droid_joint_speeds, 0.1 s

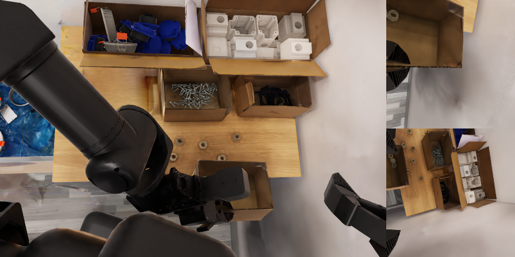R joints -43 -171 -3 -118 -170 68 8, 269 -224 438, 55 10 -83, 16 -99 -1, 94. L joints 53 157 60 -145 134 3 26, 193 -129 129, 4 -67 -74, -91 -33 24, 4. Camera 143 50 865, 26 -7 -96, 30 -94 15

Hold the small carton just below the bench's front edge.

[0.00, 0.00, 0.00, 0.00, 0.00, 0.00, 0.00, 0.00, 0.27, 0.48, 0.12, 0.12, 0.13, -0.33, 0.26, 1.00]
